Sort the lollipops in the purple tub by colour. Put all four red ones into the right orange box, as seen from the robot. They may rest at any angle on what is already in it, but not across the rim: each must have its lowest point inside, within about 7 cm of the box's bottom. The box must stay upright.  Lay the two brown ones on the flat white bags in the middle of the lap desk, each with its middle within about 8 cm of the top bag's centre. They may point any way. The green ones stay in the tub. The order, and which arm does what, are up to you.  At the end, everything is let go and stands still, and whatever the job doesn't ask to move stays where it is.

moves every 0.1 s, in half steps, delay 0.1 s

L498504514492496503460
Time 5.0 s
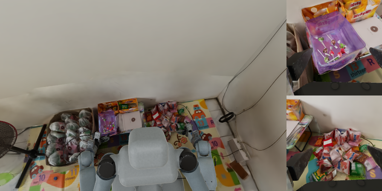C561 R575814356474558577594496535102e597766208 L418817343514560579599500483102e425768196

L497506530484490506460
L504502553478488510460
L506502562473486511461e224364614
L507524556460486515473e202330685
L506536554453484516485e241348748
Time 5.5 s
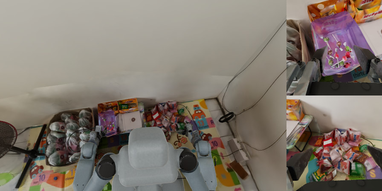C561 R575814356474558577594496535102e597766208 L416817354502571570600502495038e399757214

L501544554446484517500e290348795
L492546556441484517500e342302834
L479548554441488517500e408252843
L475548554441490512500e482250827
L460546548447494509500e533300756
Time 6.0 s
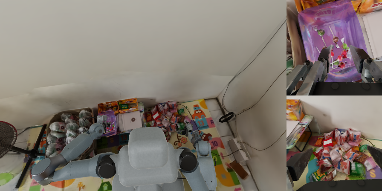C561 R575814356474558577594496535102e597766208 L421828363497593537600503501035e368725265

L459542549457500502500e557376681
L473544534465502495500
L483540523473502492500
L488530521481502493500e545472578
L491526514488500497500e542468566
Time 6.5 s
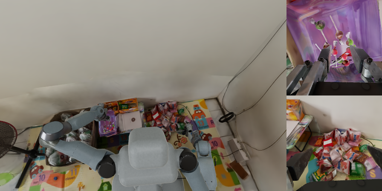C561 R575814356474558577594496535102e597766208 L418838370503600508600497498035e377702302

L488522507493500501500
L491520500
L497516501e527482532
L500512504498500499500e535474538
L495510502
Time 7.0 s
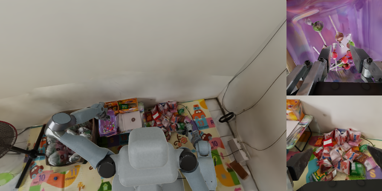C561 R575814356474558577594496535102e597766208 L417842371503600505600497497035e384697313

L492512503497500501500
L497514501e528488531
L499508502e526486525
L494502499
L496500500
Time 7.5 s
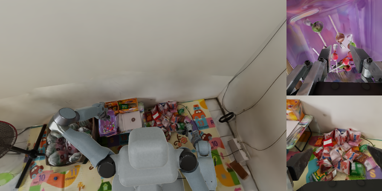C561 R575814356474558577594496535102e597766208 L417844371503600503600497497035e389695318

hold
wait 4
L504526502
L505546503499500497500
L505540498
L502534501e524510533
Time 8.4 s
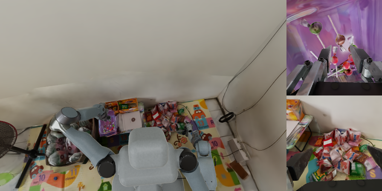C561 R575814356474558577594496535102e597766208 L417850372504600503600496498035e391698321

L505532504e530506536
L498534495
L496530494
L501520498
L502516501
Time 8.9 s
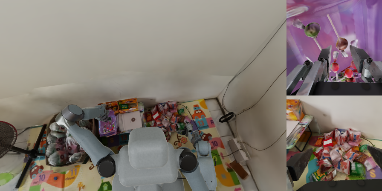C561 R575814356474558577594496535102e597766208 L417857372504600503600496498035e394701327

L504514502e518502517
L503514499e519500520
L499514497
L497514496
L501514498
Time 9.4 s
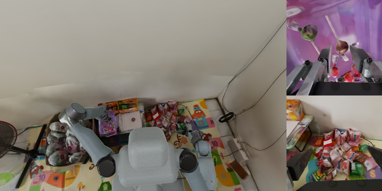C561 R575814356474558577594496535102e597766208 L418860372504600503600496498035e397702329

L503508499
L503504499
hold
hold
L503500499500500500465
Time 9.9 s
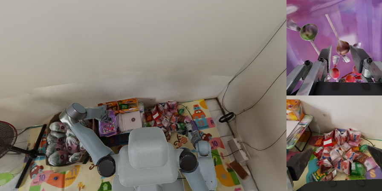C561 R575814356474558577594496535102e597766208 L417861372504600503600496498035e397703330

L503500499500500500465
L503500499500500500476
L501500498500500500477
L501500498500500500477
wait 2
L500482500
L498464499
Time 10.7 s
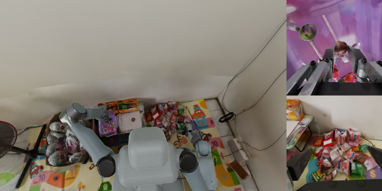C561 R575814356474558577594496535102e597766208 L418860372504600503600496498024e397701329

L497450501
L496446498
L498466499
L498488499e507486499
L497500496e508496506
